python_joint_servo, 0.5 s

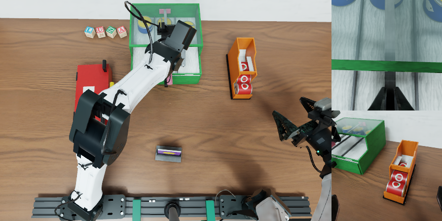R joints -48 60 36 -23 -69 -44, 269 -317 236, 87 42 -28, 44 -90 1, 94. L joints -33 126 104 -35 -20 -28, 504 16 127, 61 3 -79, 6 -100 1, 9. Camera 72 39 785, 32 -2 -95, 0 -100 3
right.servo_j([-0.843, 1.044, 0.624, -0.399, -1.205, -0.776])
right.gripper.move(0.094)
left.servo_j([-0.571, 2.198, 1.815, -0.607, -0.351, -0.490])
left.gripper.move(0.009)

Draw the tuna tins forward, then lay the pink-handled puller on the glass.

right.gripper.move(0.093)
left.servo_j([-0.571, 2.198, 1.769, -0.573, -0.351, -0.490])
left.gripper.move(0.000)
